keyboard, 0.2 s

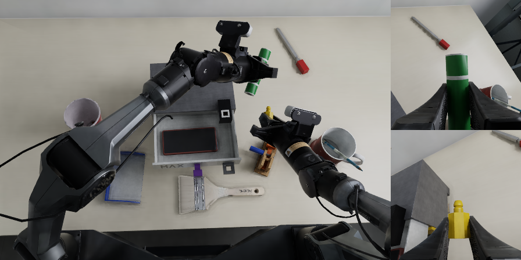R 201 716 310, -26 53 81, 91 42 2, 23. L 158 603 390, 70 61 38, 71 -51 -48, 24. Camera 848, 2 93 36, 100 -2 0

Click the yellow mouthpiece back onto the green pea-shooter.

R> a19 r17 s9 i3 e2 j6 x11 L> x12
